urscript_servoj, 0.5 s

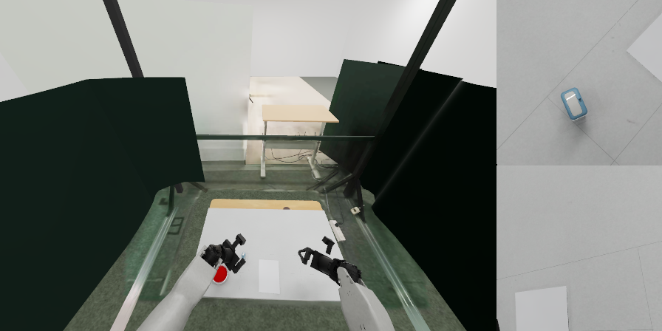R joints 14 -6 -3 99 -44 -49 -6, 502 -211 149, 62 35 -70, -14 -83 -54, 89. L joints 3 25 -27 -88 -4 39 34, 524 116 109, 37 -44 -82, -77 -64 0, 89. Torso joints -129. Base. Camera 155 60 950, 79 0 -62, 0 -100 -1
servoj([0.2372, -0.1116, -0.0603, 1.7322, -0.7702, -0.8591, -0.0965]) # right
rq_move(1) # right
servoj([0.0506, 0.4412, -0.4711, -1.5391, -0.0680, 0.6745, 0.5913]) # left
rq_move(3) # left
set_torso([-0.129])
set_base([0.000, 0.000, 0.0000])

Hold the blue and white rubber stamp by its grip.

rq_move(2) # right
servoj([-0.0296, 0.2642, -0.3535, -1.5173, -0.0581, 0.7547, 0.3308]) # left
rq_move(94) # left
set_base([0.000, 0.000, 0.0002])
